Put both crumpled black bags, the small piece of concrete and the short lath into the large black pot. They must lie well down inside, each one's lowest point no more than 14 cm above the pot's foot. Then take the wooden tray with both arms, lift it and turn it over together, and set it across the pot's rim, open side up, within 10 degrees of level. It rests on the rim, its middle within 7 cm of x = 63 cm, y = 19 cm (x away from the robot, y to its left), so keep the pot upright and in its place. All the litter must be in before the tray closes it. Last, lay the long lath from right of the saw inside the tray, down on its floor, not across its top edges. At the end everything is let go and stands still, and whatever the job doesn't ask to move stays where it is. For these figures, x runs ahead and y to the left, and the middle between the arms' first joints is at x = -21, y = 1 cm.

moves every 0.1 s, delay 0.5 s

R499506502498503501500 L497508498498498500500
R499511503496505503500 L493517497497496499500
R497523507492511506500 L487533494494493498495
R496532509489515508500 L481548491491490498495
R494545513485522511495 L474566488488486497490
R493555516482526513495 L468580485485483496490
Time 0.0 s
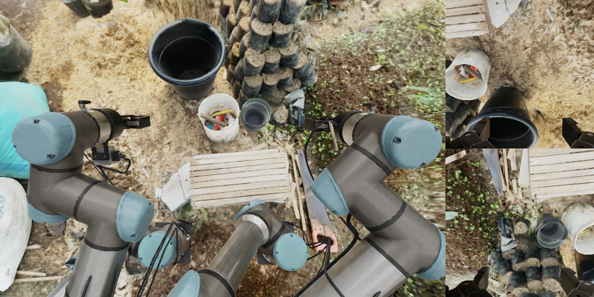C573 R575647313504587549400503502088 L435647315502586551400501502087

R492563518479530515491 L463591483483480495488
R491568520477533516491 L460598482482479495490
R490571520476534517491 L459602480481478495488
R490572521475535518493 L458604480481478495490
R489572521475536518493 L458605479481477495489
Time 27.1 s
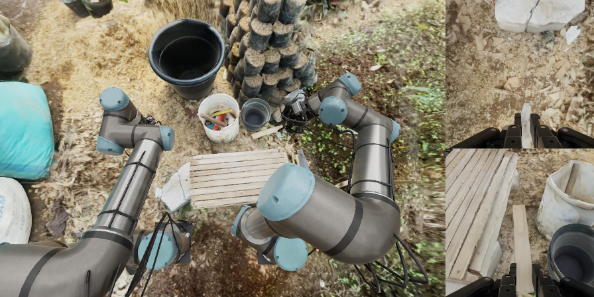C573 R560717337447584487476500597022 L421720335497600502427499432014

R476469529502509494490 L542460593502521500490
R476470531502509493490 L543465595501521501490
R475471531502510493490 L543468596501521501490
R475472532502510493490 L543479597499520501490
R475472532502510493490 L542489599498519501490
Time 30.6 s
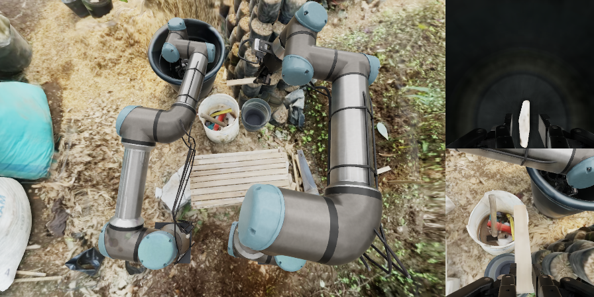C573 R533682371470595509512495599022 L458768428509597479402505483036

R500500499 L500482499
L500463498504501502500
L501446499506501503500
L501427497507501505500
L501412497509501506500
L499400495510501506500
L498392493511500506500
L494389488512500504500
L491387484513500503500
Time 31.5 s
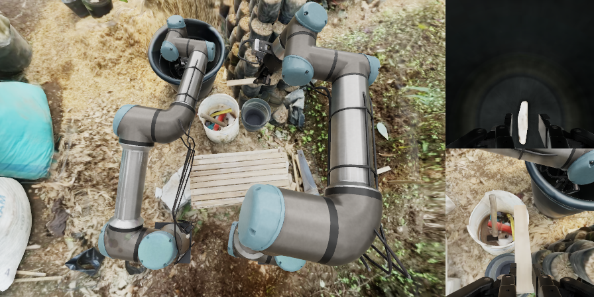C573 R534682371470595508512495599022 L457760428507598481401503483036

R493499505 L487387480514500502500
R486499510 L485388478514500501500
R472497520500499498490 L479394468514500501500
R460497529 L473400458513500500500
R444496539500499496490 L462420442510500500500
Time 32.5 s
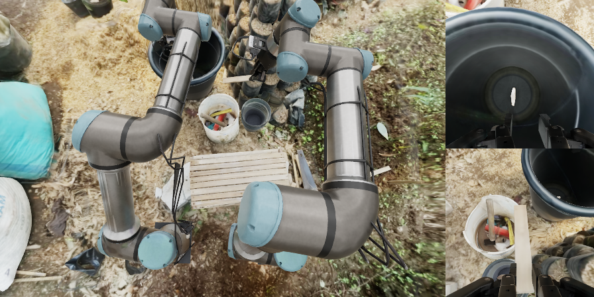C573 R527681376471595508511495599022 L450698417500600506401501484036

R410510561499499493490 L439494404
R412521561498499494490 L439496404
R420541557497499494490 L439497403
R428558553496499494490 L439497403
R443576544494499495490 L440498403501499500500
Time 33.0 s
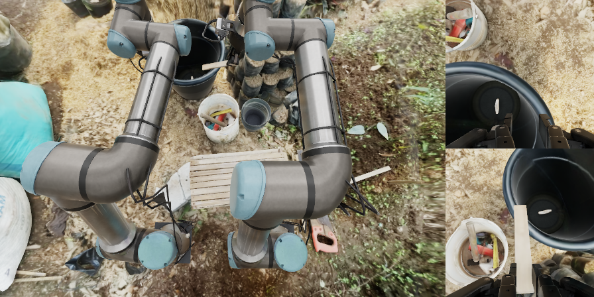C573 R503679393477597509510494599022 L434688392500600509401502484036

R455590536493499496490 L441499403501498500500
R469600528492499497490 L442501402500496500500
R479607522492499497490 L443502402500494500500
R486610517492499497490 L444504401500491500500
R491612516492499498490 L445506401500489499500
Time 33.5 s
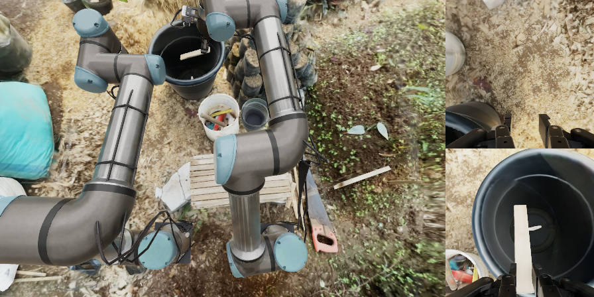C573 R479689410483598506509495600022 L415687364500600510401502484036

R494611512492499499490 L446508400500487499500
R495609510493499501490 L447509400499485499500
R497599507494499502490 L449511400499483499506
R498590505495500503490 L450513399499481499506
R499574502496500502490 L451515398499478499512
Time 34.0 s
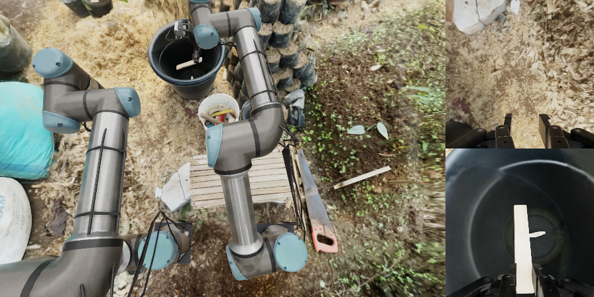C573 R471719418487599498507503600022 L398688334500600510402502478036

R500560501497500502490 L453516398499476499512
R500546500 L454518397498473499515
R500536500 L456520397498471499512
R500526499499500500518 L457522397498469498515
R500518499499500500518 L458523397498467498512
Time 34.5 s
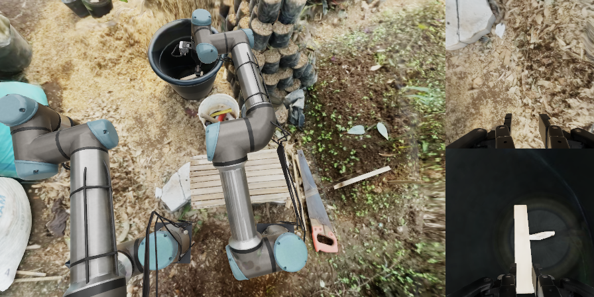C573 R470748421485599492507509599022 L382691305499600509408503462039

R500512499499500500518 L459525397498465498514
R500508499499500500518 L461526397498463498512
R500505499499500500516 L462527396498461498515
R500504500 L462528396498460498512
R500495499 L463530396498460498515
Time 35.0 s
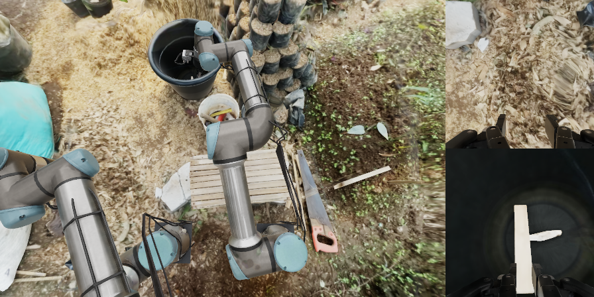C573 R470759421484598490507511599022 L368697274498600506423503437055

R500487499500500499500 L463532397497460498512
R500471499501500499500 L465539399497462498515
R500457499502500498500 L467546402497463498512
R500436499504500498500 L472557409498468499512
R500422498504500497500 L476566417498472499509
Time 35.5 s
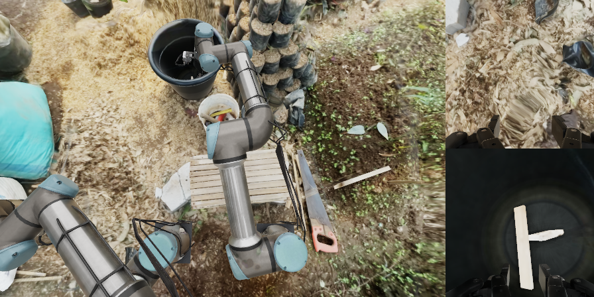C573 R470760421484598490507511599040 L357704247499600504449503414068

R501410496506500498500 L482569432499479499505
R501402494507501499500 L487569445499485499500
R502398491508501500500 L492560461499490500500
R503396489509501501500 L496550472500494500500
R504398488510501501500 L498534483500497500500
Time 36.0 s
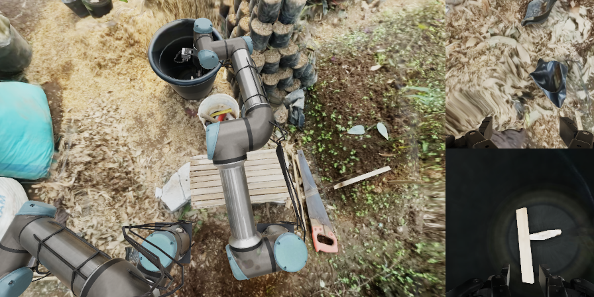C573 R470750420486599491507510599040 L346718215500600501489501401085

R504400488510501501500 L500521490
R504410489509501501500 L500512495
R504420490508500501500 L500506498
R503435491507500501500 L500503499
R502448493506500501500
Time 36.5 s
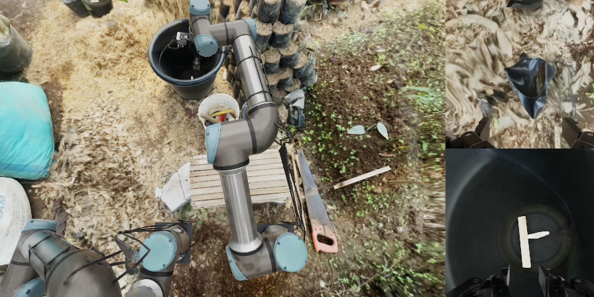C573 R471722419486599498507503600040 L342736201500600500502500400087

R502464495504500501500
R501477496
R501486497
R501492498
R500494499
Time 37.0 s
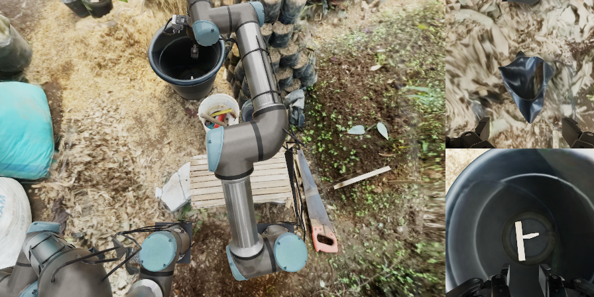C573 R472698416485599507508495600040 L342739200500600500502500400087

R500496499
R500496499
R500497499
hold
hold
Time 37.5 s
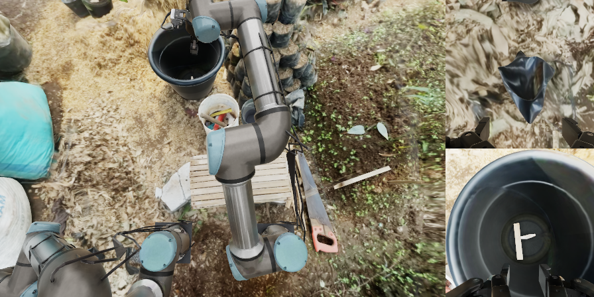C573 R472693415484598508508493599040 L342739200500600500502500400087

hold
hold
hold
R507500496 L501506498
R513498490 L502513496500498500500
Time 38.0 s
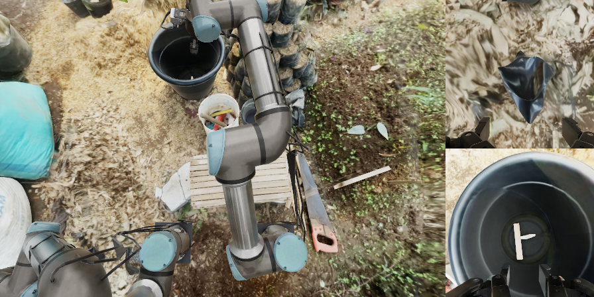C573 R472692415484598509508492599040 L342739200500600500502500400087

R527495479 L503527492
R539492469 L505539488500496500500
R554490456498502500500 L505551488500496500500
R566490445496504500500 L505561489500497500500
R576492436492507500500 L504561492
R582495430489510500500 L503558495
R585500427483515500495 L502549497
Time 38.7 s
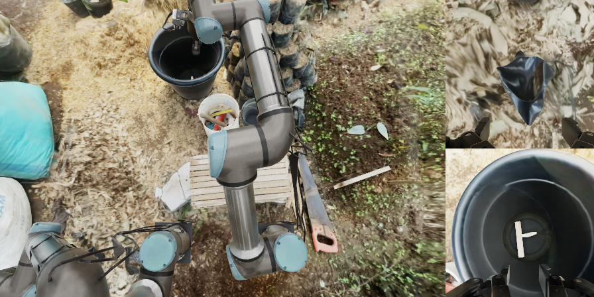C573 R476692412484598509508492599040 L343743199500600500503500400087

R586504425479519500495 L502541499
R584509425473524499491 L501533499
R581513426470528499491 L501528499
R578516428467530499490 L501520499500500500460
R575518430465532499492 L501512499500500500460
